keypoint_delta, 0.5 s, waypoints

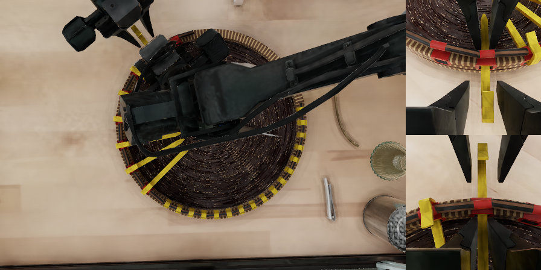R -64 659 119, -39 79 48, 78 0 63, 7. L -96 651 163, 41 77 -49, -78 1 -63, 23. Camera 701, 1 100 0, 100 -1 0

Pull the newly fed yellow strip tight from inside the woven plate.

R510502488506500505494500495 L502478495497500495503500501
